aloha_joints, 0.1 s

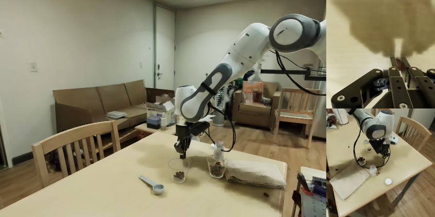R joints -4 35 1 -110 -1 145 1, 624 -33 13, 0 0 -100, 3 100 0, 11. Camera 226 758 471, 53 -81 -24, -84 -55 0
[-0.066, 0.607, 0.014, -1.915, -0.011, 2.524, 0.009, 0.13]

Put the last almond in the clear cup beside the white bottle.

[-0.069, 0.576, 0.016, -1.924, -0.011, 2.502, 0.008, 0.00]
